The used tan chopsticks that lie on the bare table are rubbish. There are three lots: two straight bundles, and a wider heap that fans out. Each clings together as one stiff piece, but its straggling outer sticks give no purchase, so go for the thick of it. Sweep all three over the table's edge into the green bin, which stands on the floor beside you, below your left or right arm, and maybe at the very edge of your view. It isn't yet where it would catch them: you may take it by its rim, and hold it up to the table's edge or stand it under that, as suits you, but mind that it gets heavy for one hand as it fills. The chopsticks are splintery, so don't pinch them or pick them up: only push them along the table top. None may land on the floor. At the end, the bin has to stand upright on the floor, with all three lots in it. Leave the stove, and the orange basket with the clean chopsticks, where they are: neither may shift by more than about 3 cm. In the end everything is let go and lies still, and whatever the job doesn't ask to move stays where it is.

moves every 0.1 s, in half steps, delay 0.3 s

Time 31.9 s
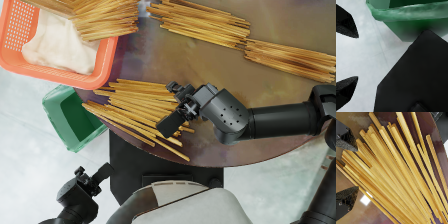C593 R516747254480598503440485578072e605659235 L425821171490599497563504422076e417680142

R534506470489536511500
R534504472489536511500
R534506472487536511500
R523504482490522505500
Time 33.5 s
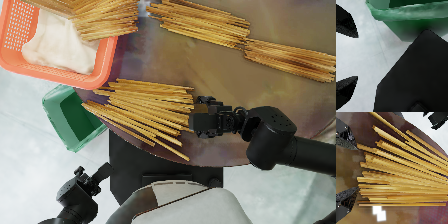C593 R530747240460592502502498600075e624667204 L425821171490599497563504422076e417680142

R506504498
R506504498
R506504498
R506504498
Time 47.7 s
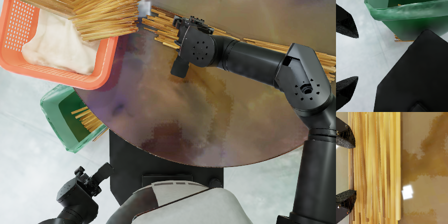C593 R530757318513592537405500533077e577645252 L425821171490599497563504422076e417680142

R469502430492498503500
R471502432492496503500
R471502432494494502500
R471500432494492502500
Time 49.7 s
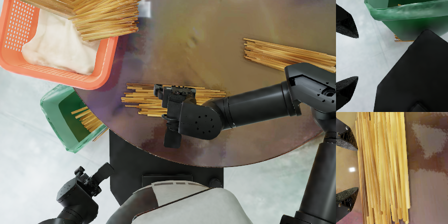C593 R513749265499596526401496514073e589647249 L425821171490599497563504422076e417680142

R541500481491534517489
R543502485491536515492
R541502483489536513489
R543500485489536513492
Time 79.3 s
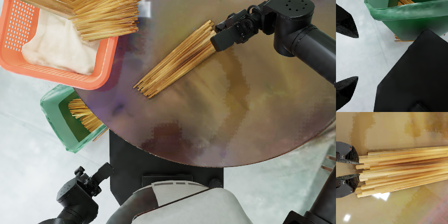C593 R550754305475597500449487585019e600637247 L425821171490599497563504422076e417680142

R452498449492508503500
R450498449492508505500
R450498449492508505500
R452498449492510503500
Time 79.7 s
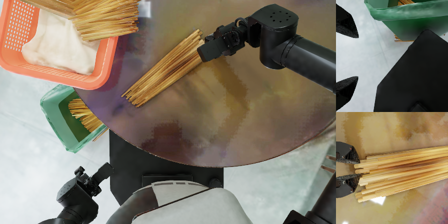C593 R541754295474596497454490589019e601636247 L425821171490599497563504422076e417680142

R452500447492510503500
R448500445492510503500
R448502443492510503500
R448500443492512505500
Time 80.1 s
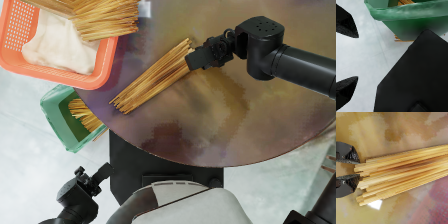C593 R533754286472596494462494592019e601635247 L425821171490599497563504422076e417680142

R450500445494512504500
R470500466496506502500
R472500470496506502500
R474500474498510500500
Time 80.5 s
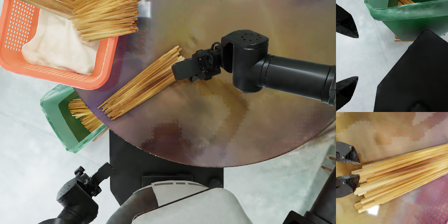C593 R523754276469595493471498596019e599637247 L425821171490599497563504422076e417680142

R468500466498508502500
R478500477
R485502481498504502500
R485500485498506500500
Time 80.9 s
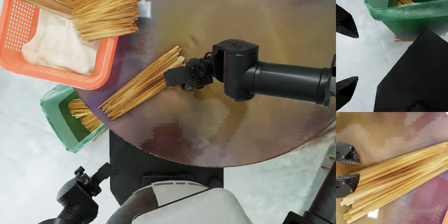C593 R517754270468595493477499597019e598639248 L425821171490599497563504422076e417680142

R485500483
R487500487500502502500
R491500489500504502500
R493502490
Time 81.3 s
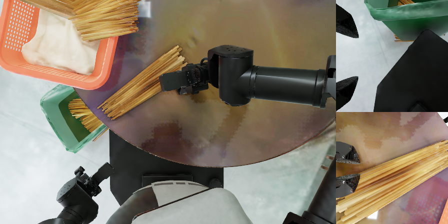C593 R514754267467594494480500598019e597640248 L425821171490599497563504422076e417680142

R491500491498502500500
R491500491498504500500
R491500493
R496502494
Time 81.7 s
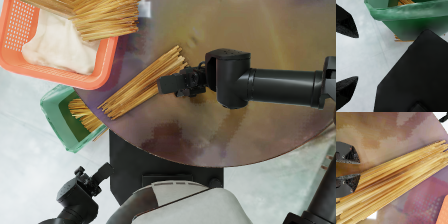C593 R512754265466594494482500598019e597641247 L425821171490599497563504422076e417680142

R498502496
hold
hold
hold
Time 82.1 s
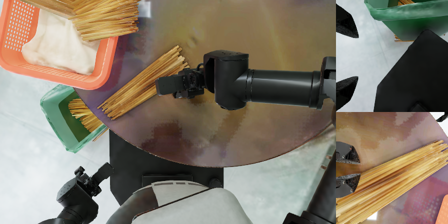C593 R511754264466594494484500599019e597641247 L425821171490599497563504422076e417680142

hold
R508476497500498506500
R516450495501494512500
R513450519501494512500
R503464540499494508500
R492484559498494504500
R485494571500494504500
R479498574502494504500
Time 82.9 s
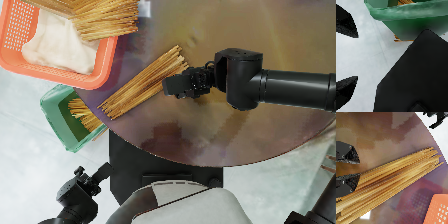C593 R512747264460591492480500598019e602638246 L425821171490599497563504422076e417680142

R481502571500496502500
R479502570498496502500
R479502570500496502500
R481502571500496502500
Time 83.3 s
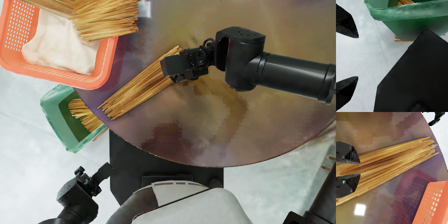C593 R509745277458590489475500597019e597638248 L425821171490599497563504422076e417680142

R481502567500494504500
R482510565500496502500
R486518559500496502500
R492532533
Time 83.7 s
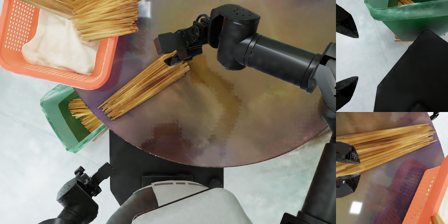C593 R504745290456589487471500596019e587641251 L425821171490599497563504422076e417680142

R505546512
R515540485
R522528470
R533514460500502498500
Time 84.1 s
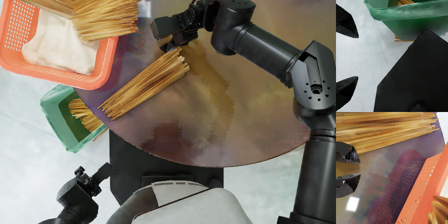C593 R501749299455588486469499595019e579646252 L425821171490599497563504422076e417680142

R541506453500504496500
R545500451500510494500
R549500449501514492500
R548502441501514492500
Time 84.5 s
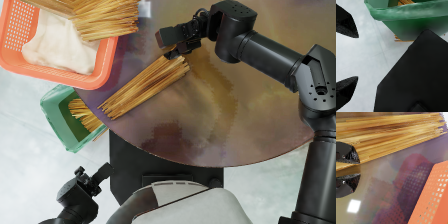C593 R505754293455588487470499595019e584648250 L425821171490599497563504422076e417680142

R544502441499514492500
R529502460498508494500
R520500469500506494500
R520500473502508494500
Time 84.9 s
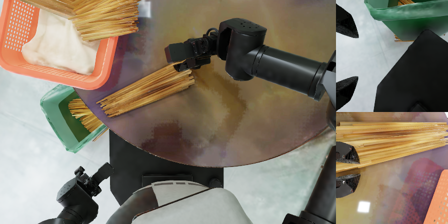C593 R514754284458591493480499598019e595643248 L425821171490599497563504422076e417680142

R520500467500508496500e527504484
R516500475500506498500e521506487
R509500479500506498500
R509502481
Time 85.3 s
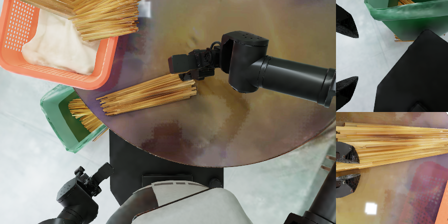C593 R518754277462592495486499599019e600642246 L425821171490599497563504422076e417680142

R509502483498502498500
R509502487500504498500
R509502487
R507502485498502498500
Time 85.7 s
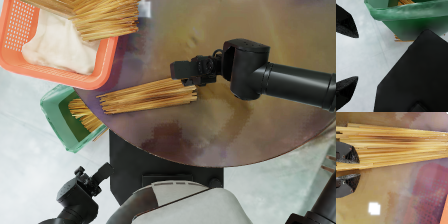C593 R520754274463593497489499599019e603642244 L425821171490599497563504422076e417680142

R509502487498504498500
R507502489
R506502494
R504502496
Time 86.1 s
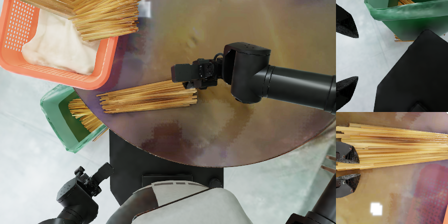C593 R521754271464593497492500600019e604642243 L425821171490599497563504422076e417680142

R504502498
R504502498
R504502498
R504502498
R504502498
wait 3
R507502479500506498500
R511502461500512496500
R509500451500514498500
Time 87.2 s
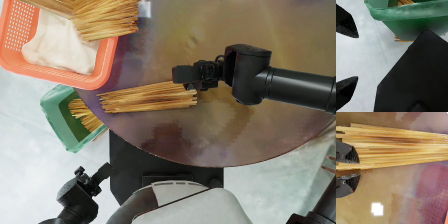C593 R521754271464593498493500600019e605642243 L425821171490599497563504422076e417680142

R505498456500514500500
R521496485500510500500
R533494512500506498500
R548494523502508496500
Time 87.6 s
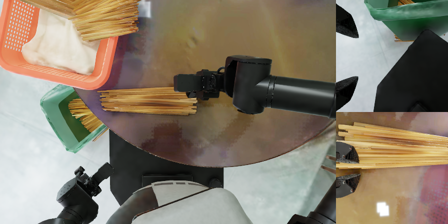C593 R524755264466594501501500600019e608643240 L425821171490599497563504422076e417680142

R553494516502508496500
R560498492502510496500
R557498478502510498500
R531500454
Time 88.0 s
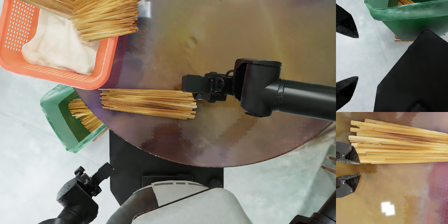C593 R531754263468595502507500600019e613642237 L425821171490599497563504422076e417680142

R508500443
R489500433
R488502437
R469500460
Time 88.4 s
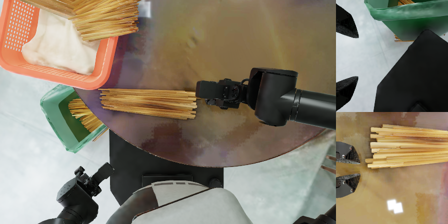C593 R540754257470595505513499599019e620641231 L425821171490599497563504422076e417680142

R455500483
R438496504
R438496508502500504500
R435496511
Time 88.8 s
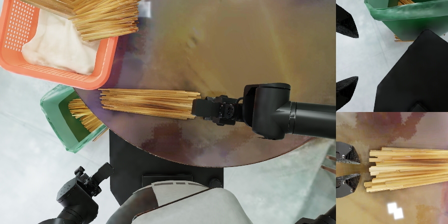C593 R537755246470595503513500599019e620643230 L425821171490599497563504422076e417680142

R435498511502500504500
R433496511502500506500
R434498509
R434498509502500504500
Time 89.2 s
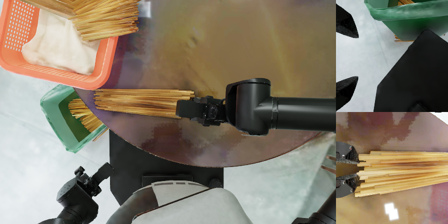C593 R525755246469595504512500599019e612647236 L425821171490599497563504422076e417680142

R433496511502500506500
R459496511
R464496508
R463498509
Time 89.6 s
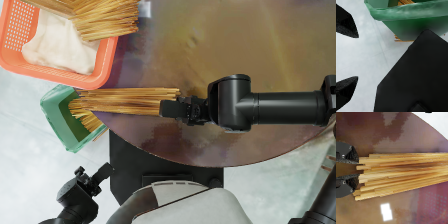C593 R513755247466594504512500599019e604651240 L425821171490599497563504422076e417680142

R456496507500498504500
R470496508
R475496510
R474496508
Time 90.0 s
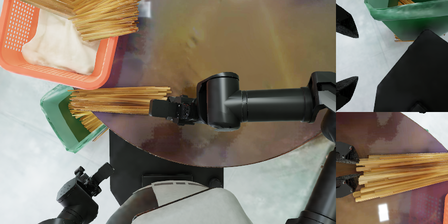C593 R506755247465594504512500599019e598653242 L425821171490599497563504422076e417680142

R478496507502502504500
R482496507
R482496507
R480496507
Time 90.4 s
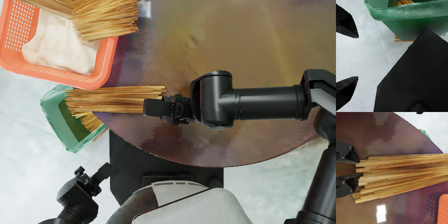C593 R502755247464593503512501599019e595654244 L425821171490599497563504422076e417680142

R482496507
R484496507
R489496509
R492496507
